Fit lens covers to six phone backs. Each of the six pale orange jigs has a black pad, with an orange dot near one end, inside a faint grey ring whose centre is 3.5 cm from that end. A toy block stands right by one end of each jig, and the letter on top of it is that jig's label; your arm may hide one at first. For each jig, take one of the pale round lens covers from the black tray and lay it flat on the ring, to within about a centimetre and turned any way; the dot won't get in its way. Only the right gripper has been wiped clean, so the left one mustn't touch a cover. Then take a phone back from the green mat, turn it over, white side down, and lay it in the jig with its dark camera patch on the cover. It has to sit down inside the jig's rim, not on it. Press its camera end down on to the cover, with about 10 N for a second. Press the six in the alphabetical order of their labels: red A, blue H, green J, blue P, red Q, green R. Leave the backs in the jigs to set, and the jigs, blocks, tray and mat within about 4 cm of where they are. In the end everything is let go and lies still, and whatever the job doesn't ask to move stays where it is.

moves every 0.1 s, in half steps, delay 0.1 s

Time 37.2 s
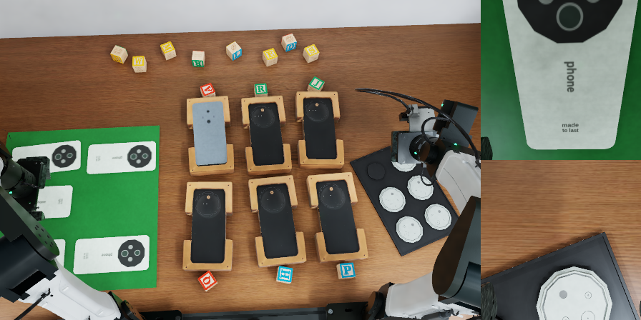C570 R600714340507584553600492500066 L392721311502600499497501600091

R499570473483486511500
R481546485491488511500
R484520492497492508500
R488500497501494506500
R489498495
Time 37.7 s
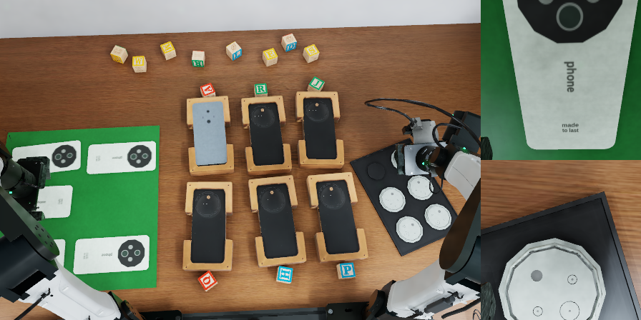C570 R603724337501588547600496506067 L392721311502600499497501600091

R491498496
R491498496
R493500496
R494500494
R496500495
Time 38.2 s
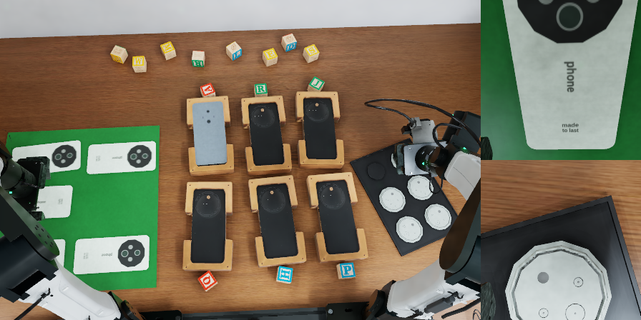C570 R602723337499588547600497508067 L392721311502600499497501600091

R496500495
R499500494
R498500496
hold
hold
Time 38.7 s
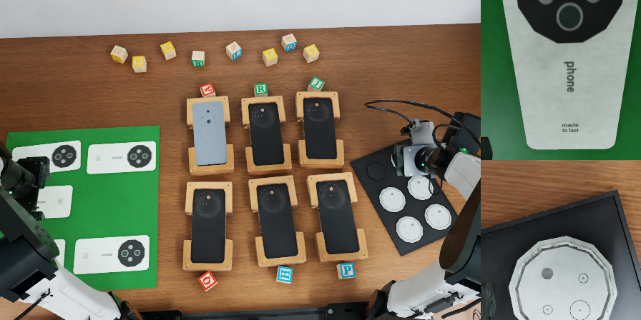C570 R601724336498588547600498508067 L392721311502600499497501600091

R500496500
R502496501
R502494501
R501496503
R502496501
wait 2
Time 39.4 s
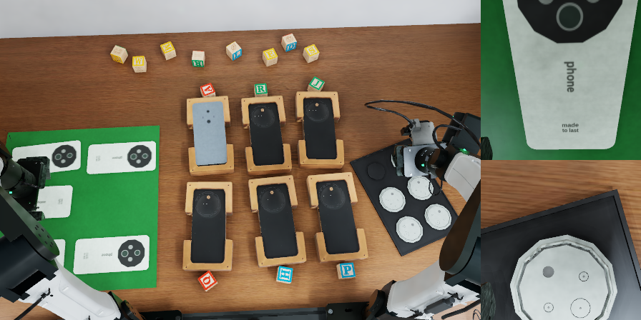C570 R601724336498588547600498508067 L392721311502600499497501600091

R499512497497502501500 L499518504
R497524493493502503500 L498538506
R497532491491500503500 L501548503
R496540488488500504500 L507550493
R494546487487500506500 L513544487495500497500
R494544487487502506500 L515542484493500496500
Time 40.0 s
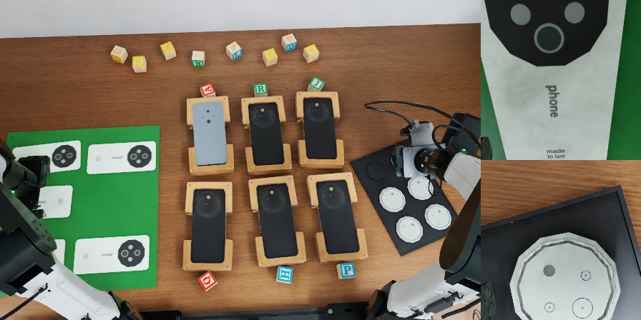C570 R601724336498589546600498508067 L390725314500600501497499600091

R495536489491502503500 L517532482493500496500
R497528491492500502500 L517524482493500496500
R497526493493500503500 L515520484495500497500
R497526493493500503500 L514518486
R497526493493500503500 L514518486495500497500
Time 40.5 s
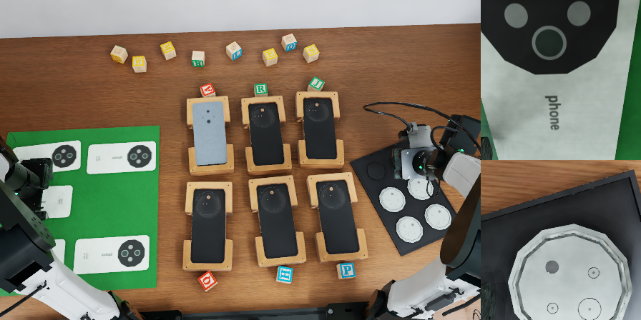C570 R601727335497590544600500508067 L390728314500600501497499600091

R497524493493502503500 L514516486495500497500
R498518496 L512512489
R501510498 L507508493
R501510498 L506506494
R499508497 L506506494
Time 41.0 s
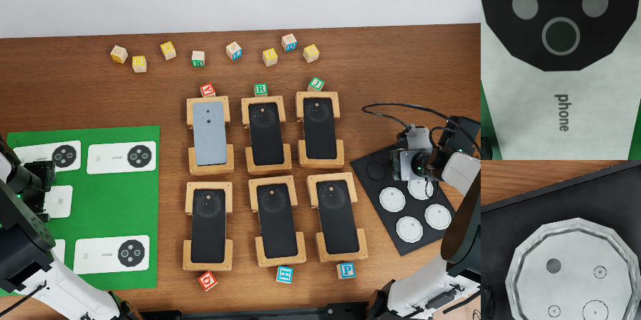C570 R600729334496590542600501508067 L391730312501600500497500600091

R499508497 L506506494
R499508497 L504506493
R499508497497500501476 L504506493498498499472
R499508497497500501476 L504506493498498499472
R499508494497500501488 L506506494497500498487
R499508494497500501491 L506506494497500498491
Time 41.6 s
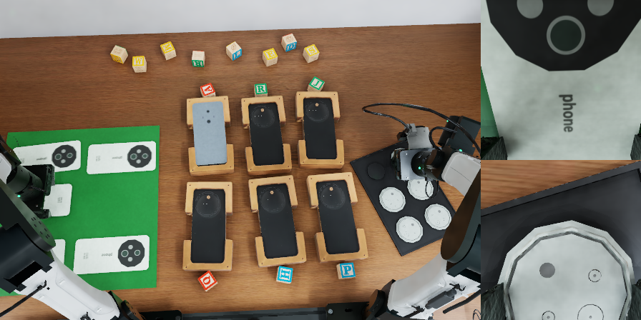C570 R601729335496590543600500508053 L391730313501600500497500600073

R499508494497500501491 L506506494497500498491
R499508494497500501491 L504506493497500498491
R499508494 L504506493
R499508494 L503506495
R502480504504500498490 L503506495
R507452512512500493490 L503506495
R502424511512500493490 L503482495
R498396511512500493490 L503458495
R461382505515500496490 L501430498
R426380506521502497490 L492408509505500503490
R385408493521502502490 L480390527514500512490
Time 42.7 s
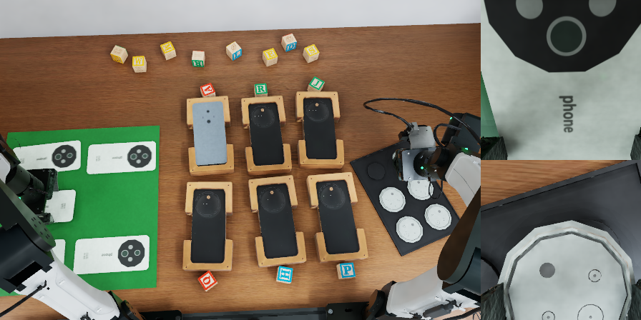C570 R597720332496590542600500509053 L395728308507599492497508600073

R364446470514504507490 L470376538521500516490
R357472456508508510490 L470394538521500516490
R360474458509510508490 L472418534521500516490
R365468466513514509490 L478440529517502514490
R369468466512516510490 L481446526516502513490
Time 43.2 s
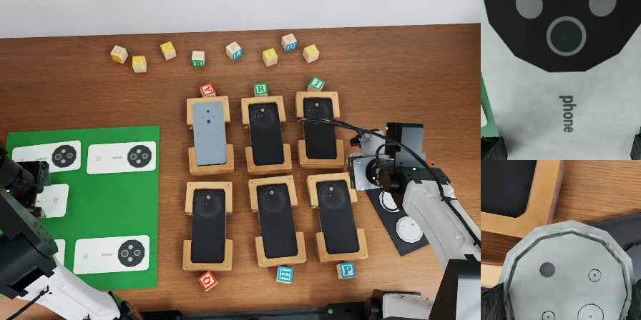C570 R569713326490588546599503515053 L394719309506600492497508600073

R370472464512518510490 L481446526516502513490
R370472464513520513490 L481446526516500513490
R371472467513522513490 L483452522514500512490
R371470470514522514490 L488468514510500507490
R387486475511522509490 L495486504
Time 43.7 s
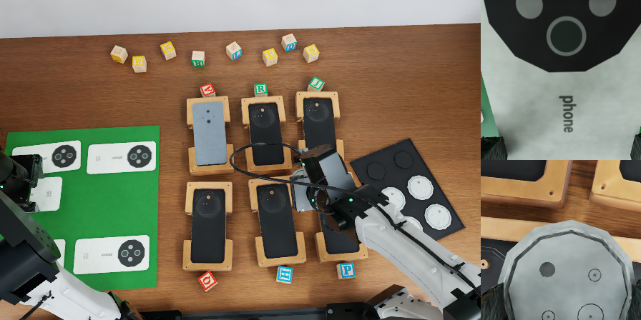C570 R534712314484587547598508519053 L392713312502600498496502600073

R400498484507522504490 L500500500
R442510500504522498490
R475520510502518494490
R493504517504516498490
R490484519508510503490
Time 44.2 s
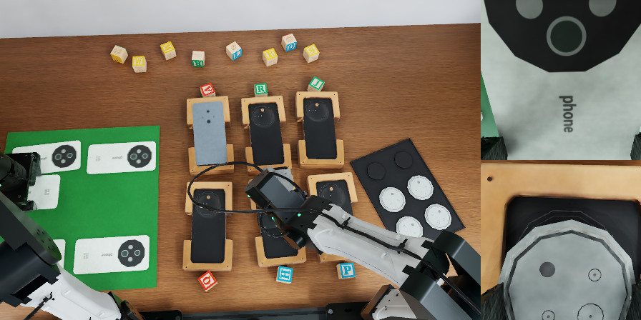C570 R521720308491590544599504513053 L391712312501600499496501600073

R483466522512506508490
R481466521513504506490
R481466521513502506490
R486472517510502507490
R493480510507502504490
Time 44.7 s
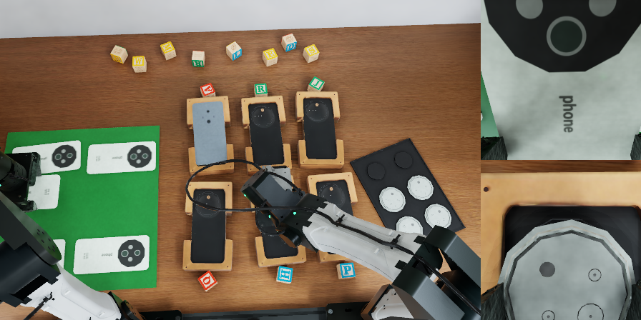C570 R520720309493589545600503509053 L391712312501600499496501600073

R496484507505500503490
R495486504
R496492502
R497496501
hold
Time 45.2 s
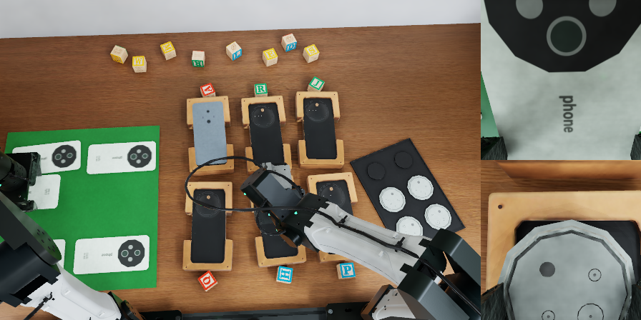C570 R520718310492588547600504509053 L392712312501600499496501600073

hold
R503516495495500497490
R507530493493500493490
R508536491491500492490
R509540489491500489490
R508532491491500492490
R507524493493500493490
R506520494494500494490
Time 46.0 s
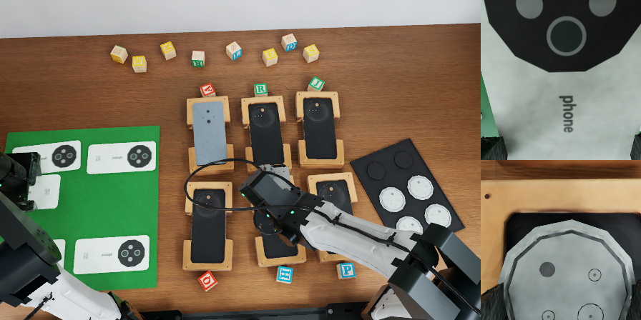C570 R520721310494589545600502509053 L392712312501600499496501600073

R506518494494500494490
R506520494494500494514 L516490527511500498490
R506518494494500494508 L533480555524502497490
R501492498501500503500 L561462593542502494490
R493460507509500511500 L585442618556502491490
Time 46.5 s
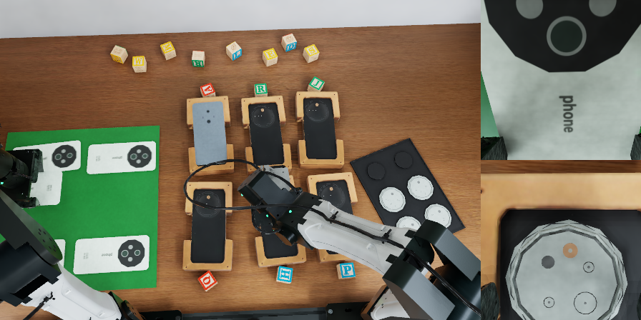C570 R520722310496590544600500509062 L393711317501600505497495600073

R492430509510502514500 L611430619562504483490
R492408509507502514500 L624432606558504474490
R474402528500516536500 L638446592555510464490
R456404548496526560500 L649456582554514459490
R451418556488534576500 L663460565551520455490
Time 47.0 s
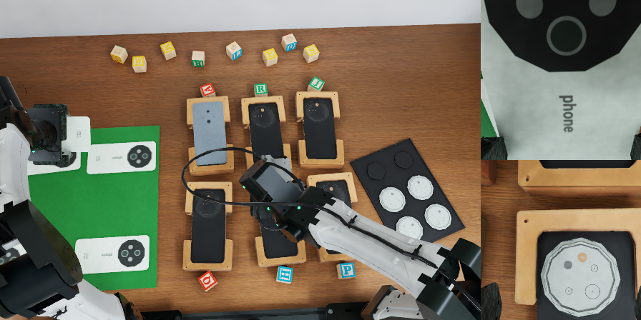C570 R518711311490587548599507508061 L409700341507590543503457590073

R452430555483534584500 L673460550548526453490
R451442556481532590500 L681462524543532449490
R454452556480528595500 L684466504540538447490
R464466555478522595500 L686472477534544446490
R475488546471514591500 L685474459528550447490
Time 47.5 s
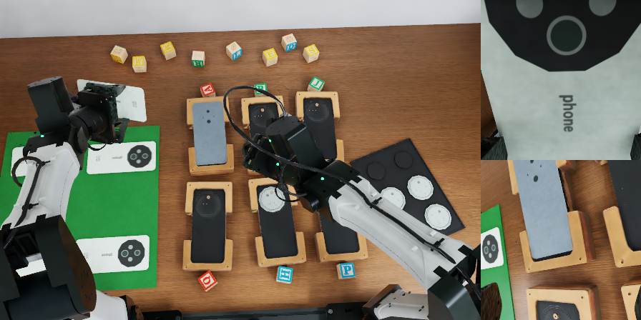C570 R510695328459574554581556485061 L441692356536561570504424564073

R493504532465504589500 L678472433523554448490
R505504525462498590500 L671466416519558450490
R523476515465488589506 L656458392515562455490
R533458505466480588506 L644450380512564460490
R532462485470474571526 L630448365509566465490
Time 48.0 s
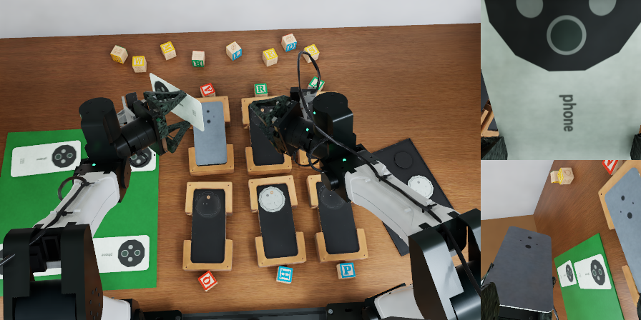C570 R511684346426535558526594477065 L478684346576525561498408540073

R523478469470470552523 L619450356508568469490
R499500454472468534521 L605466378504558476490
R483506450477470523511 L592480405499546483490
R483514457481476514506 L556496441492526490490
R490520467486484507500 L525508466489514495490
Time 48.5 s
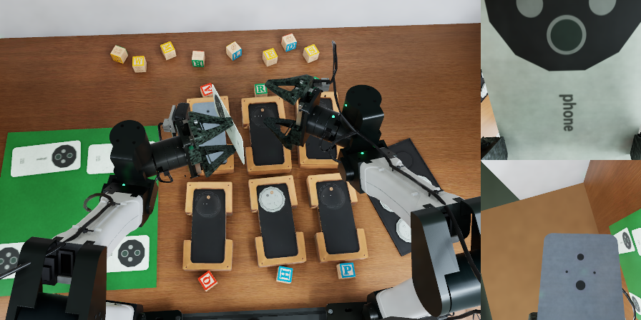C570 R514675346413515546501596471099 L500674326595505531496404529073

R497522476489490505500 L506514480489506498490
R500522481492492502500 L504512483494504498490
R502524482492494502500 L503512485496504499490
R502524482493494500500 L503514485494504501490
R501520484493496500500 L503510488
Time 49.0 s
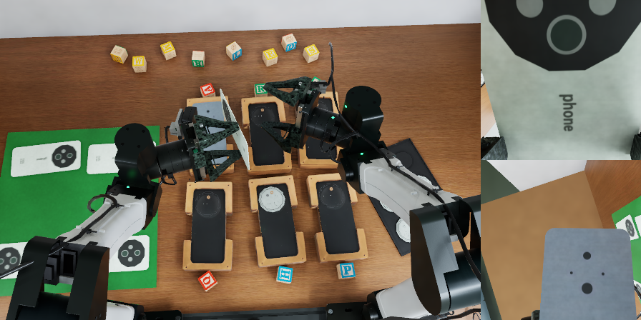C570 R513676344411514542500595468100 L502674324596504528495405532073

R501510491 L503506492
R501504496 L502502494
hold
hold
hold
